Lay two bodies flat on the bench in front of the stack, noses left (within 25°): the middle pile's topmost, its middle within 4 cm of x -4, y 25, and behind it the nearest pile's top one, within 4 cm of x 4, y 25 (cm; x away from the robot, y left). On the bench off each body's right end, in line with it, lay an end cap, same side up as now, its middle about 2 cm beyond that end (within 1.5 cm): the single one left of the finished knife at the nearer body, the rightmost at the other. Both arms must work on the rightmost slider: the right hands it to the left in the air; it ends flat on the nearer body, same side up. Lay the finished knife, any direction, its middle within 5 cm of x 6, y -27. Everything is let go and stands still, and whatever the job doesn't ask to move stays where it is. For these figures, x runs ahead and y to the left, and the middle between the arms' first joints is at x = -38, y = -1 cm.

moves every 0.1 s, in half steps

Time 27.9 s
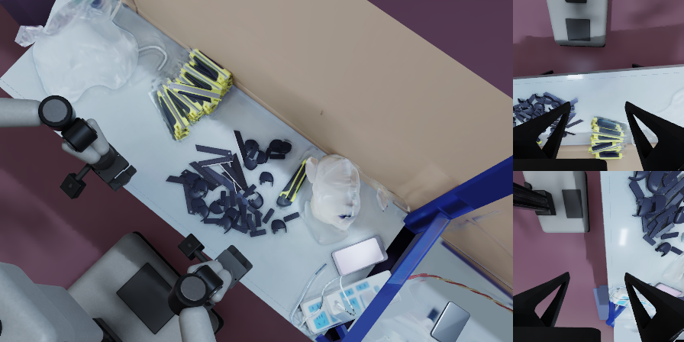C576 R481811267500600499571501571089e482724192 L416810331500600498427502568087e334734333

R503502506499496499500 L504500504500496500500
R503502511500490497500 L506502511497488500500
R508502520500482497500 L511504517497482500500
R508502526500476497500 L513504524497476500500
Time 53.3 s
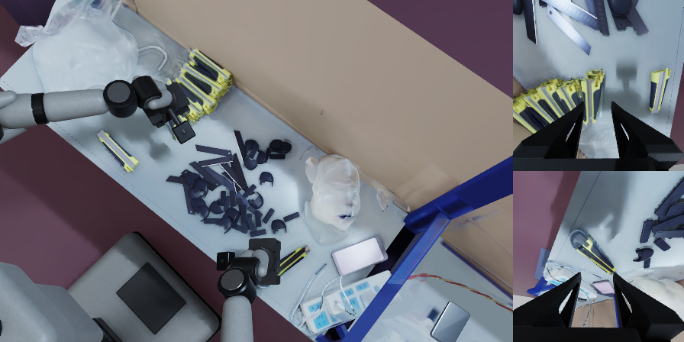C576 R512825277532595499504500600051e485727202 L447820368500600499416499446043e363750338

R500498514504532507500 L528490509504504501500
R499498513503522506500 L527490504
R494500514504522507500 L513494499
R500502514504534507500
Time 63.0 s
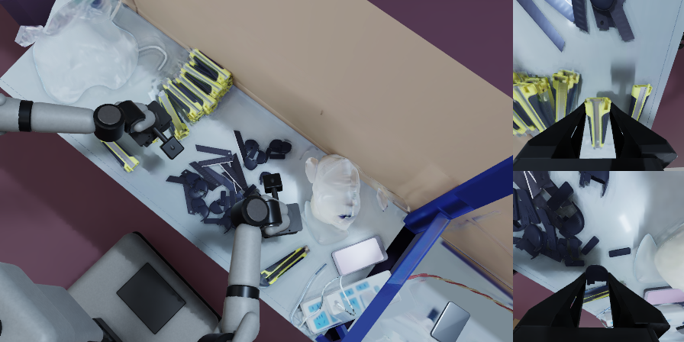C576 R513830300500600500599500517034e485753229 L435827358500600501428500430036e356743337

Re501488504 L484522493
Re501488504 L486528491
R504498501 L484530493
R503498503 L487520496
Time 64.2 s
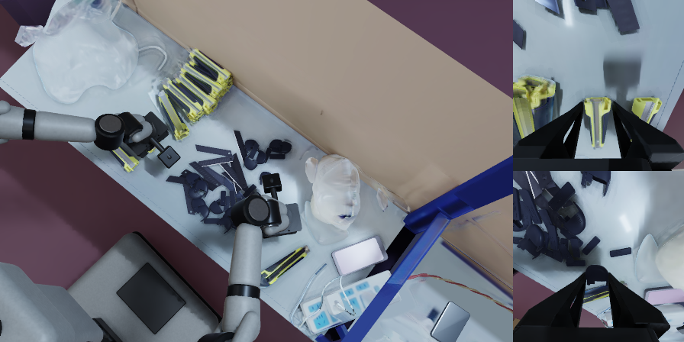C576 R513830300499600500599501517034e485751230 L431840355499600499429499429048e356749336

L504498504501500499505
L503498506
L503498503
L503498503
R490496507500498500490
R482492513500496500490 L503500503
R474492517500494500490 L503494503
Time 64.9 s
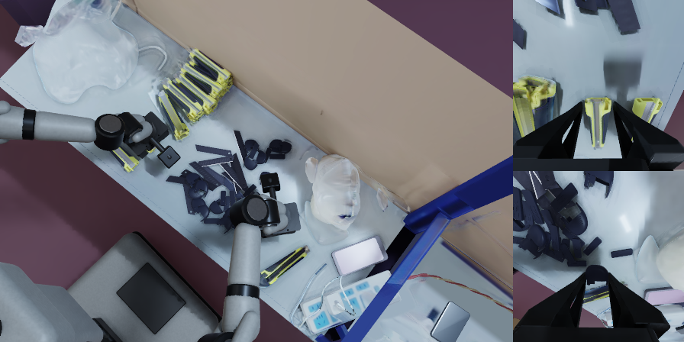C576 R512829301500600500598500518034e485751230 L431840355500600499429499429049e356749336

R473490518500494500490 L503490503
R470492518500494500490e498486516 L503488503
R472492517500494500490e498484516 L501488504
R472488520499494501490 L503486503
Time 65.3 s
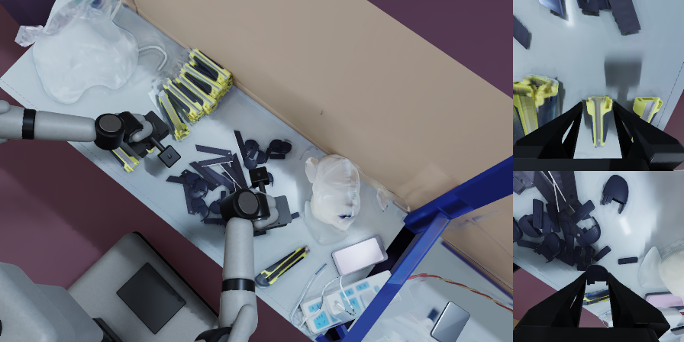C576 R507828304500600500597500522034e485749232 L432839356500600500429500429049e356748336

R476490518499494501490 L501484501
R470494518499494501490 L500478500
R467498515499494501490 L500474500497502497500
R467500515499494501490 L499472501496502496500
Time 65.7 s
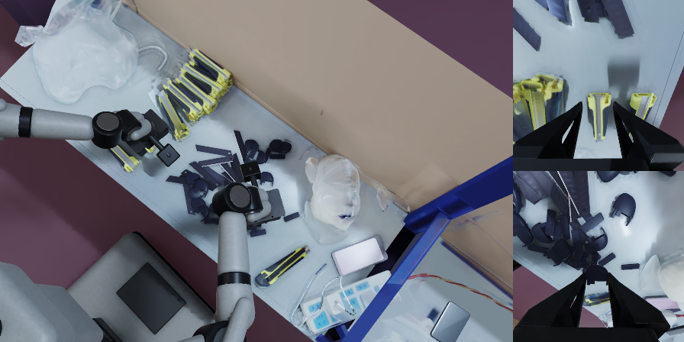C576 R502827308500600500596500527034e484749234 L432835356501600499429500430049e354746337

R469498517499494501490 L497472503496502496500
R467496518499494501490 L501468504497502497500
R469494520500494500490 L504468501496502496500
R469496517500494500490 L504468501496502496500
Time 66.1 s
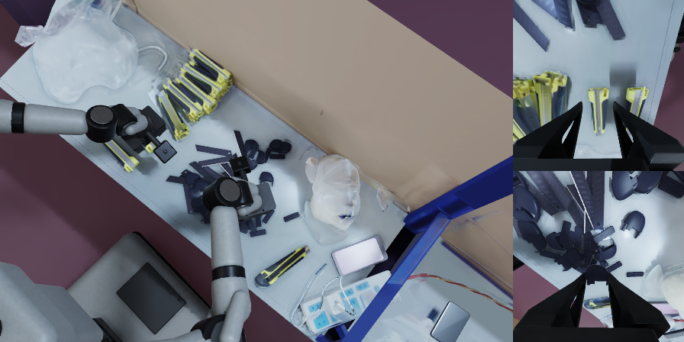C576 R497827311500600500595500531034e483749237 L432831356503600496428500431049e352743337

R476498513 L500474503
R477498514500496500490 L496474504496504496495
R476498515500494500490e494488517 L493474504493504496495
R472498517499492499490e494486520 L489472511494502497500
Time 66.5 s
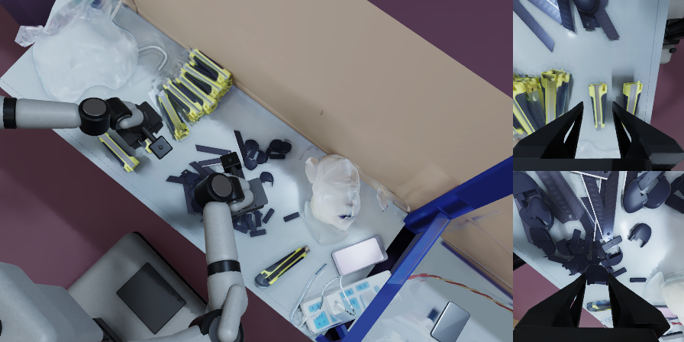C576 R493827313500600500594500534034e482749239 L431827356505600493426499432046e350741337

R472494520500494500490 L489474508493504496500
R473496521500494500490 L490472507494504494500
R473500518500494500490 L489472508496504496500
R472498517500494500490 L489472506494504494500
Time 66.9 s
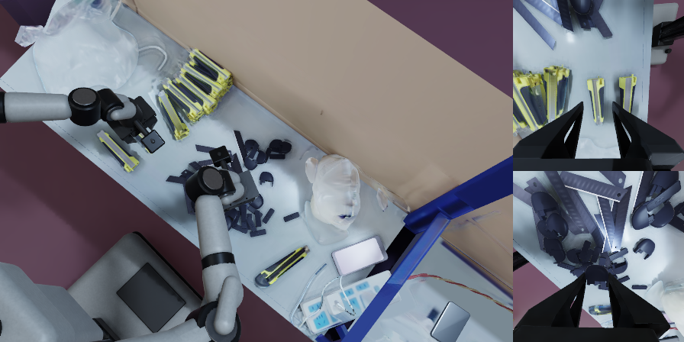C576 R487826317499600500592501539034e481748242 L428823357508599489425498434046e346737336

R479498513499494499490 L491474506496502496500
R479498513499494499490 L486482511496502496494
R476498515500494500490 L483486508494504494494
R473498515500494500490 L477486514494504494500
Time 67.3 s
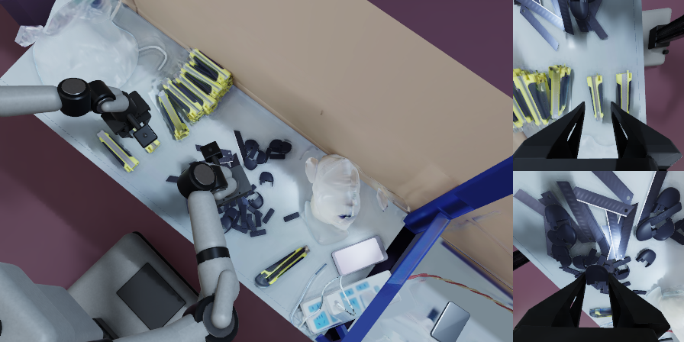C576 R482826320499600501590500543034e480748245 L426818358512598484422499437041e343733336

R473500515497494500490e490488524 L473490515493504496500
R474498517497494500490e489486525 L474492514492504494500
R472494520500494500490 L472492517493502496500
R467496521501492501490 L472492517493502496500
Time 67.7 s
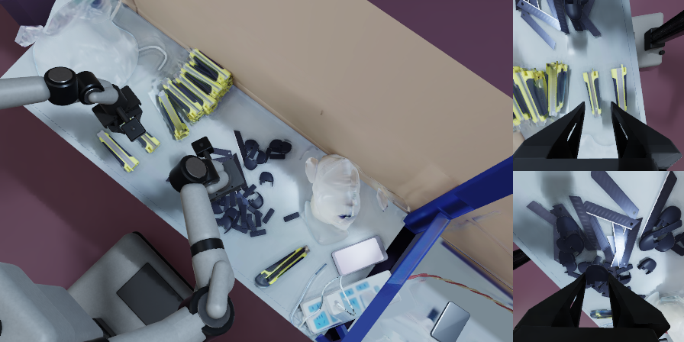C576 R479826323500600500589500546034e478747248 L422817360515597479420499440041e340731335

R474502514 L479492513494502497500
R477500514500496500490 L476492515494502497493
R474500514500494500490 L474494511493502496493
R470500515499492499490e487488521 L467494518494502497500
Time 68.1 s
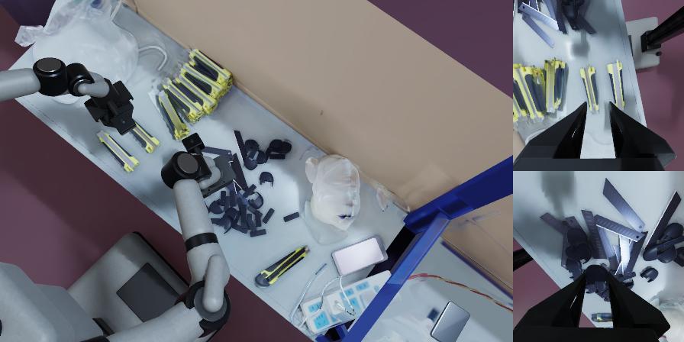C576 R473826326500600500587500550034e476747251 L418816362518595474418499442035e337729334

R474498517499494499490e487486524 L467492518494502497500
R472494520500494500490 L472490517493502496500
R469496520501492501490 L472492517493502496500
R469500517499492501490 L470494515493504496500
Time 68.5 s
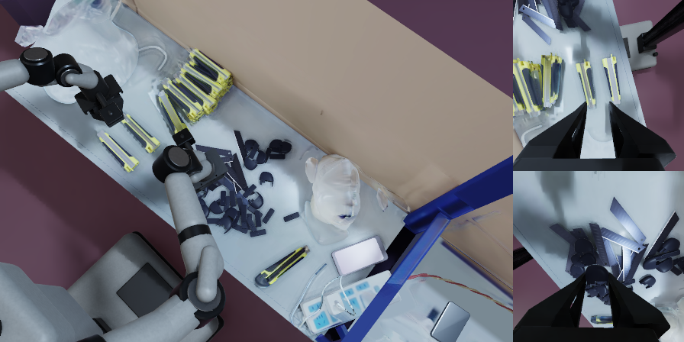C576 R469826329500600500585500553034e474745255 L412814365520593469417499445035e336728333

R474500514 L473494513494502497500
R472500514499494501490 L476492513496502499495
R470498515500492500490 L479492513496502496495
R472500517500492500490 L477492514496502496500
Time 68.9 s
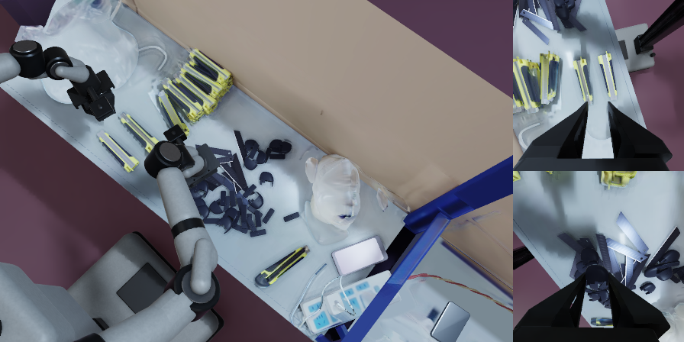C576 R464826332500600500582500557034e471745258 L408813367522591465416500446031e335728333

R470498518500492500490 L473494515494502497500
R472498517499494501490 L474492514494502497500
R470498518499492501490e481486521 L477492514494502497500
R470498518500492500490e481486521 L476492513494504497500
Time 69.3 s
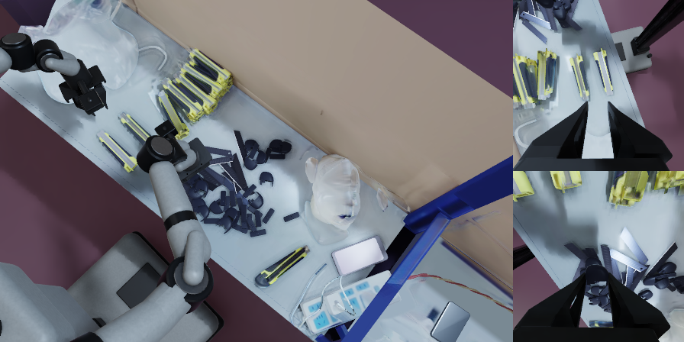C576 R459826335500600500580500560034e468744262 L404812369523589461414500448031e334728333

R474496514 L482494510
R474498514500494500490 L489496506497500497500
R474502514500492500490 L490496504
R469502517499492501490 L489496508499500499500
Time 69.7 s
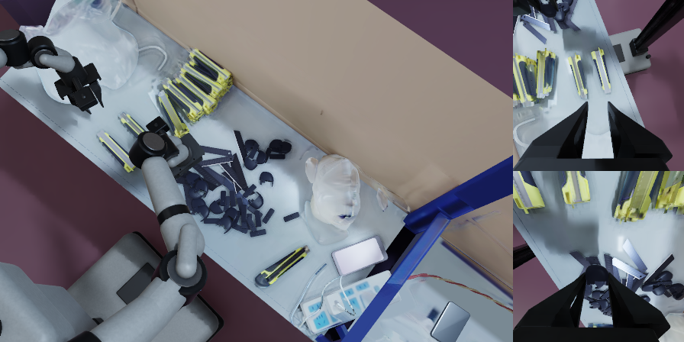C576 R455826338500600500577500563034e466744265 L401811370525588459414500449031e334728333

R469500517499492501490 L490496507
R469500517500492500490 L491496506499502499500
R470502515500492500490 L491496506
R470502515500492500490 L491496508497500500500
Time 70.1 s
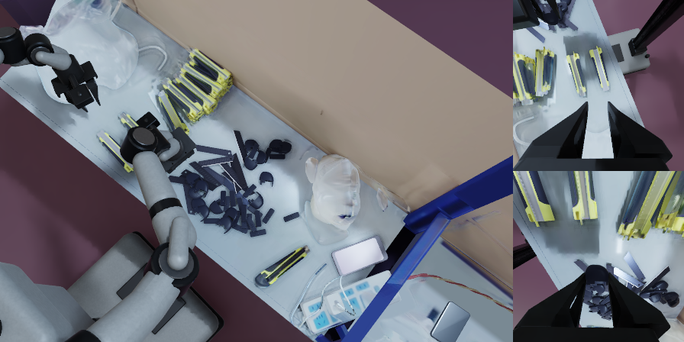C576 R450826342500600501574500567034e462743268 L400811371525587458413500450031e334729333

R476502513499492501490 L494494506
R477506511 L496496504
R480510508
R479512507
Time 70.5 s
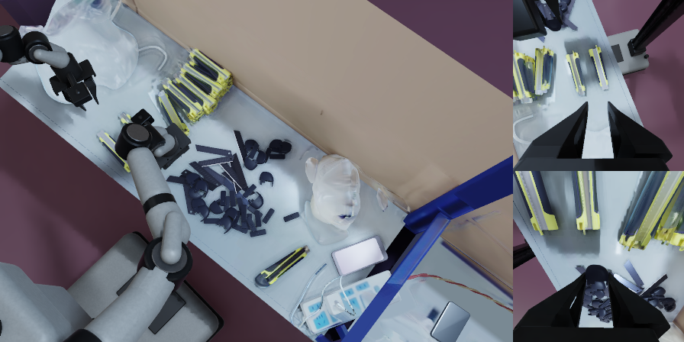C576 R447827344500600500573500569034e459744270 L399811372525587457414500450031e334729333

R479512507500496500490
R482510507
R484508507
R487508507
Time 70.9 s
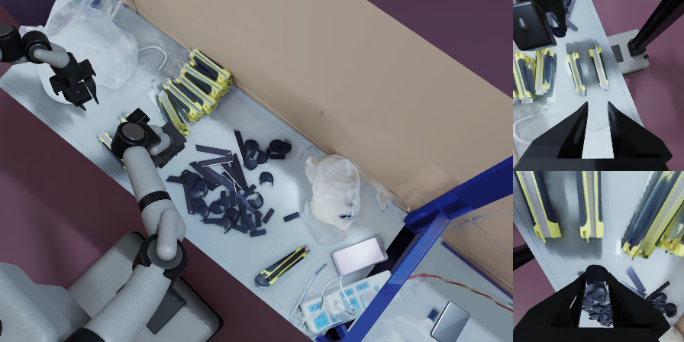C576 R444829345500600500572500570034e457745271 L399810372525587457414500450031e334729333

R487508507
R489508506
R486506506500496500490
R489506506
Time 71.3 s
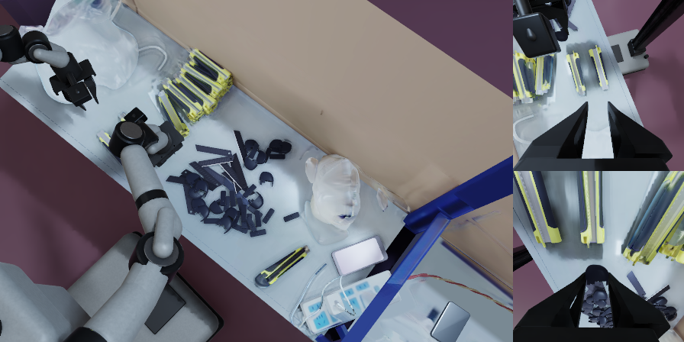C576 R442830347500600500571500570034e455746273 L399810372525587457414500450031e334729333

R487506504
R490504501
R490506501
R494508503
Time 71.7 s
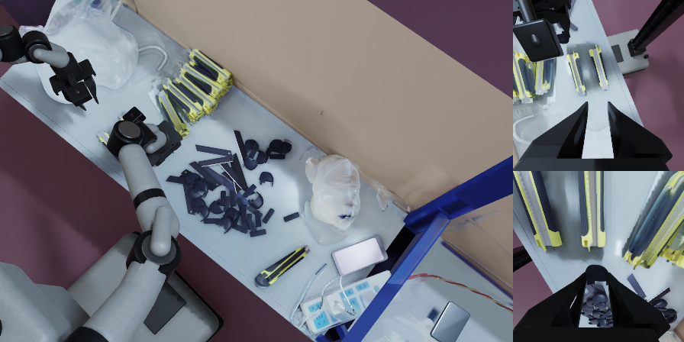C576 R441831347500600500571500570034e454746273 L399810372525587457414500450031e334729333

R493510501
R493510501
R491510503
R491510503
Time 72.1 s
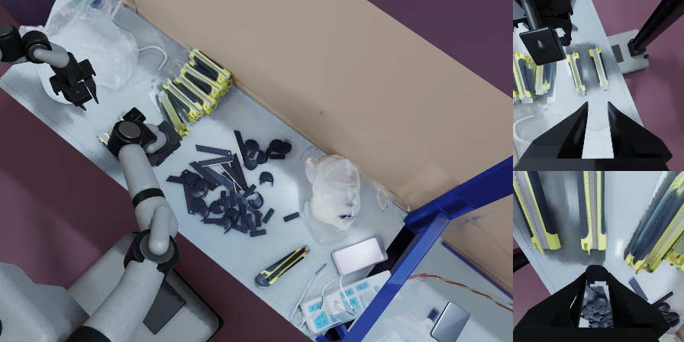C576 R441833348500600500571500570034e452747274 L399810372525587457414500450031e334729333

R493506501
R494502500
hold
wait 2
R497508500
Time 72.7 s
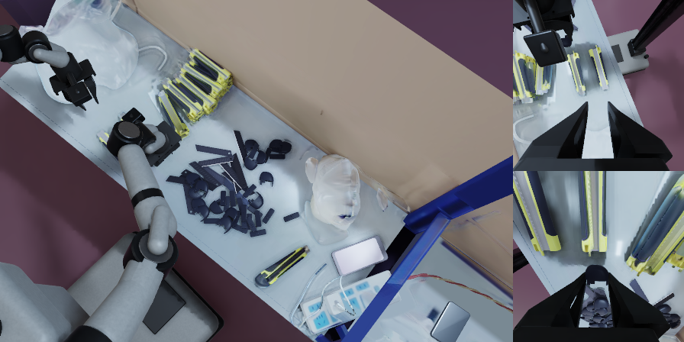C576 R440834348500600500571500570034e452748274 L399810372525587457414500450031e334729333

R494514500499498499490
R492522497
R489526497499496501490
R493524499
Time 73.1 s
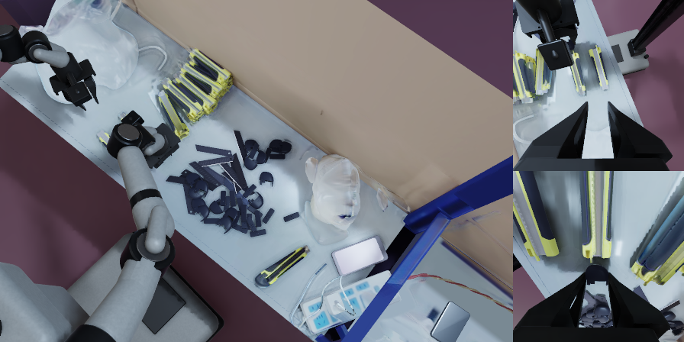C576 R439838347500600499570500572034e450749274 L399810372525587457414500450031e334729333

R497518500
R497508500
R496502501
R497500500500500500517
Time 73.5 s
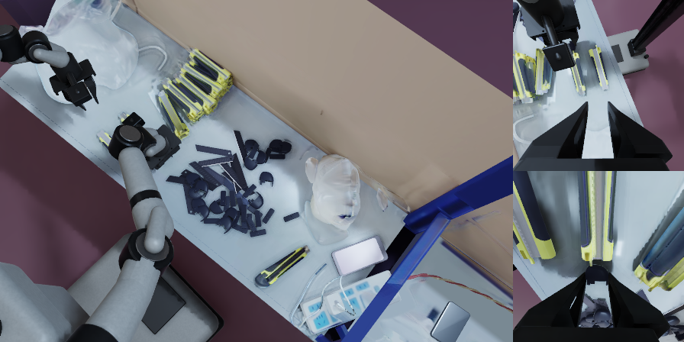C576 R439840347500600499570501572034e449750275 L399810372525587457414500450031e334729333

R496500501500500500517
R497500500500500500515
hold
hold
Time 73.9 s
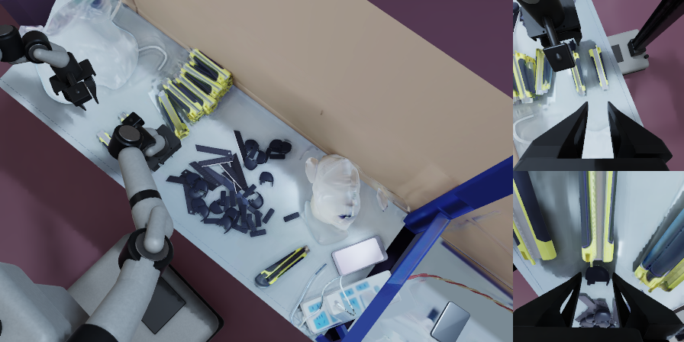C576 R439840347500600499570501572049e450750274 L399810372525587457414500450031e334729333

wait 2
R500488500
R500474500
R504440499504510501500
R514416494508520503500
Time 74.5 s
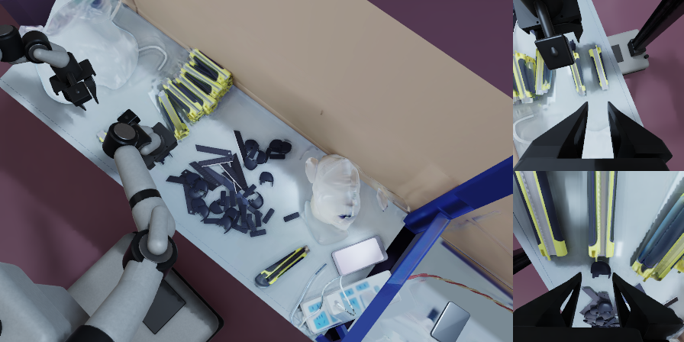C576 R438832347499600502572500570049e453749273 L399810372525587457414500450031e334729333

R547438490513528504500
R571472481513530504500
R564498473506524503500
R561508471503522506500
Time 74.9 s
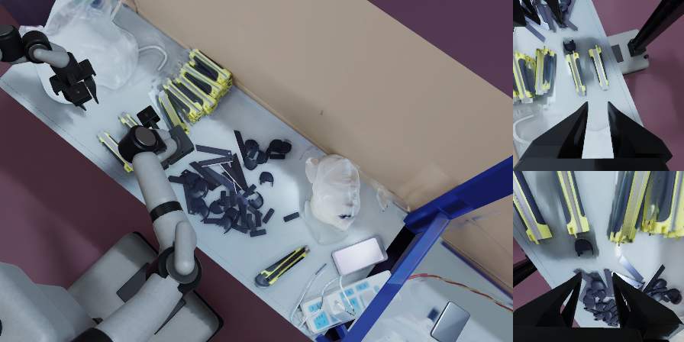C576 R449826345500600510582495557049e463749266 L399810372525587457414500450031e334729333

R560502478508524509500
R568500478511526506500
R548510475503518503500
R545510475501516504500e523506472
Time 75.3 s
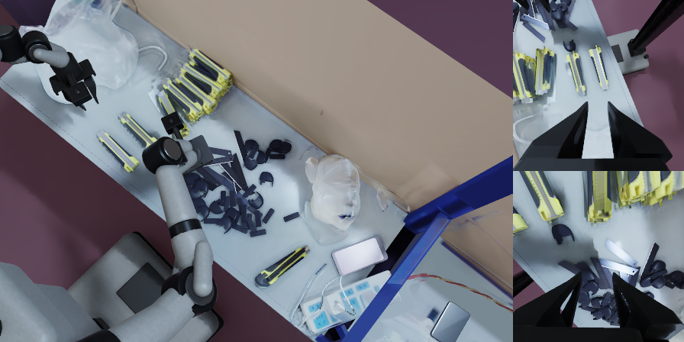C576 R460826341498599516590495544049e470755257 L399810372525587457414500450031e334729333

R550500482507518507500e527508465
R574498481511524506500
R555504482507518504500
R544510479506516506500
